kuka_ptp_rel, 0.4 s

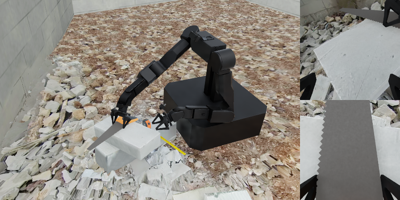R joints -61 -14 47 -11 -36 15 37, 645 94 255, 41 40 -82, 62 -78 -7, 83. L joints -4 -12 -4 106 -6 -3 -32, 441 238 309, 94 2 -35, -10 -95 -31, 99. Camera 891 1434 1375, -27 -78 -56, -95 33 0

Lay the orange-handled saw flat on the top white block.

R: PTP_REL {A1 0.12, A2 -0.25, A3 0.05, A4 -0.42, A5 -0.01, A6 -0.65, A7 0.21}
R: GRIP(99.9)
